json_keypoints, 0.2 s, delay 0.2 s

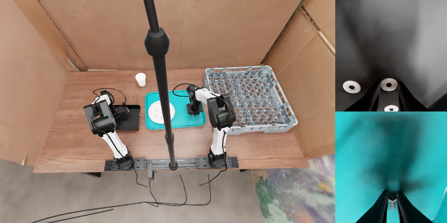R 326 -160 20, -2 -1 -100, 3 -100 1, 10. L 301 363 17, -1 -1 -100, -87 -49 2, 20. Camera -187 10 989, 49 0 -87, -2 -100 -2
{"right": {"points": [327.9, -158.8, 139.5, 325.5, -144.5, 19.4, 326.5, -174.6, 19.6]}, "left": {"points": [302.0, 364.7, 137.2, 283.0, 353.6, 17.5, 318.2, 373.3, 16.9]}}

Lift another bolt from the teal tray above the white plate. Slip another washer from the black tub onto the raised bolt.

{"right": {"points": [329.2, -159.4, 149.6, 327.1, -149.8, 29.5, 327.9, -169.8, 29.6]}, "left": {"points": [303.4, 364.8, 147.9, 289.0, 356.9, 28.1, 316.2, 372.2, 27.8]}}
